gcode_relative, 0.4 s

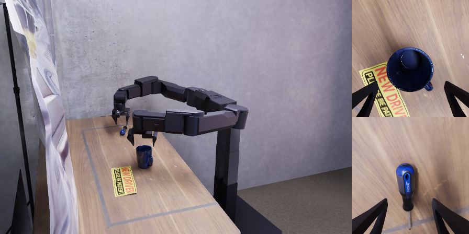R 548 -391 74, 0 0 -100, 85 -52 0, 65. L 595 92 134, -13 -20 -97, -85 53 0, 99. Base. Camera 1162 1530 840, -43 -83 -34, -89 46 0

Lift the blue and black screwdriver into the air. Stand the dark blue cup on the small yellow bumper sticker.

T1 G91 G1 X-0.5 Y4.6 Z-18.6 A1.0 B-0.2 C2.1 S66.4
T2 G91 G1 X0.4 Y-5.9 Z-18.4 A-0.6 B-0.4 C-3.2 S99.1
